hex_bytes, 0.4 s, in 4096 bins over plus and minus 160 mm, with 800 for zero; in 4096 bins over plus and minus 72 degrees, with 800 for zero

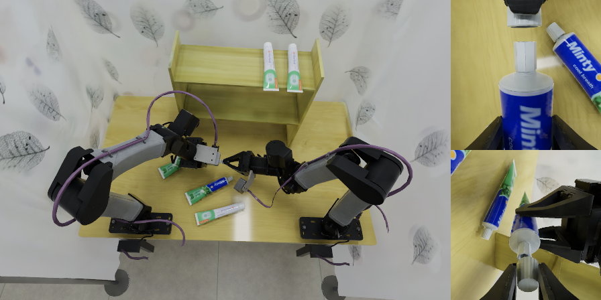R 19 799 369, -92 29 24, -33 -94 -12, 16. L -61 824 389, 47 88 11, -18 21 -96, 34. Camera 924, 1 89 46, 100 -1 0

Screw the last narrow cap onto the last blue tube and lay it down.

7FF8118057F97FF806FA3800800800800800800DAA
